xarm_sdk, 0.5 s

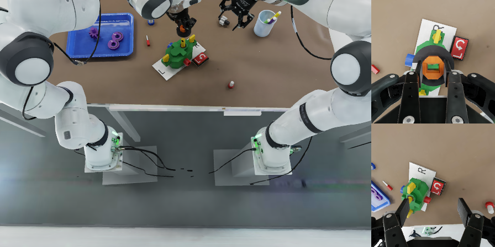R 447 -166 193, -3 42 -91, -53 -78 -34, 78. L 410 20 206, 20 -16 -97, -54 -84 2, 32. Camera -281 14 1001, 31 -1 -95, 1 -100 1
right.set_servo_cartesian([446.7, -166.1, 193.5, -159.5, 14.4, -29.0])
right.set_gripper_position(746)
left.set_servo_cartesian([410.3, 20.3, 205.8, 178.7, -14.7, -32.6])
left.set_gripper_position(309)

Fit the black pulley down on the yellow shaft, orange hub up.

right.set_servo_cartesian([446.2, -166.3, 193.6, -159.7, 14.4, -29.0])
right.set_gripper_position(750)
left.set_servo_cartesian([408.1, 23.2, 183.5, 180.0, -14.0, -31.9])
left.set_gripper_position(1)
